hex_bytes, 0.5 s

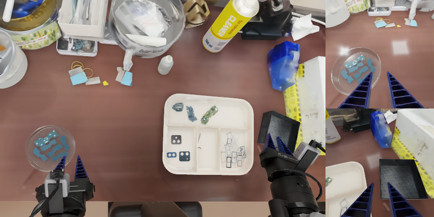R 469 638 13, 25 57 78, 95 0 -31, 30. L -100 665 -43, -2 58 82, 100 0 3, 32. Camera 720, 20 97 14, 98 -20 0

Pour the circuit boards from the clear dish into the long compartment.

800800800800800800B357D97FF8F4800800800B3B
